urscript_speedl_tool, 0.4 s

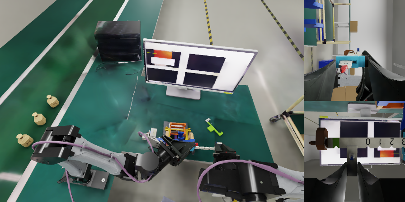R 241 585 240, 6 69 72, -100 0 8, 16. L 141 614 250, 75 2 66, 2 -100 1, 51. Camera 869, 0 79 61, 100 0 0

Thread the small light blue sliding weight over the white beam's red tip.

speedl(in_tool([0.000, 0.000, 0.000, 0.00, 0.00, 0.00]), a=5) # right
rq_move(255) # right
speedl(in_tool([-0.010, 0.000, 0.009, 0.00, 0.00, 0.00]), a=5) # left
rq_move(230) # left
